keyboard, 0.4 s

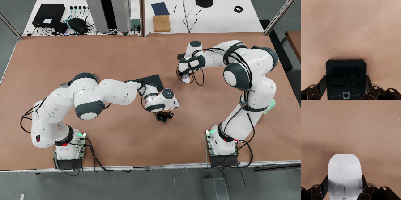R 281 1127 754, 0 100 0, 98 0 21, 62. L 103 1195 446, 0 100 -1, 87 0 -49, 73. Camera 1208, 1 90 44, 100 -1 0

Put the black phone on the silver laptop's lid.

R> x40 L> r52 w1 x40
